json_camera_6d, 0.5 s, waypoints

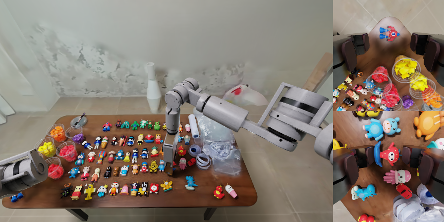R 24 289 847, 0 73 68, 27 -66 71, 64. L -699 290 673, -7 78 62, -70 -48 53, 100. Base. Camera 801, -1 -73 -68
{"right": {"position": [0.024, 0.289, 0.847], "rotation": [-0.964, -0.178, 0.197, 0.265, -0.657, 0.705], "gripper": 0.064}, "left": {"position": [-0.699, 0.290, 0.673], "rotation": [-0.714, 0.399, -0.575, -0.697, -0.484, 0.529], "gripper": 0.100}, "base": [0.000, 0.000, 0.000]}

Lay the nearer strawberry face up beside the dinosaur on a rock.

{"right": {"position": [0.024, 0.290, 0.847], "rotation": [-0.964, -0.178, 0.198, 0.266, -0.657, 0.706], "gripper": 0.056}, "left": {"position": [-0.699, 0.290, 0.673], "rotation": [-0.714, 0.398, -0.577, -0.697, -0.485, 0.528], "gripper": 0.100}, "base": [0.000, 0.000, 0.000]}
